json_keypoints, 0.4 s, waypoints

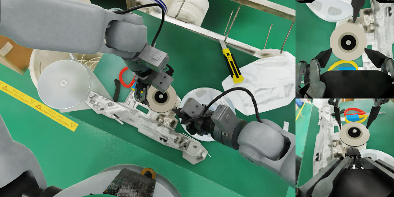R 341 -16 19, 20 69 -70, 96 -27 1, 0. L 375 56 15, -8 -31 -95, -97 24 0, 93. Camera 125 -8 780, 28 11 -95, 35 -94 0
{"right": {"points": [316.5, -99.1, 102.9, 331.1, -13.7, 19.3, 350.4, -19.1, 19.5]}, "left": {"points": [384.8, 94.1, 128.3, 320.1, 69.7, 15.0, 430.1, 43.1, 14.5]}}

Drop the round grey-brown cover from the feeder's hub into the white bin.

{"right": {"points": [315.5, -102.0, 97.8, 329.6, -18.2, 12.5, 348.8, -23.8, 12.6]}, "left": {"points": [385.7, 95.8, 148.4, 332.7, 67.6, 35.2, 420.1, 46.3, 35.3]}}
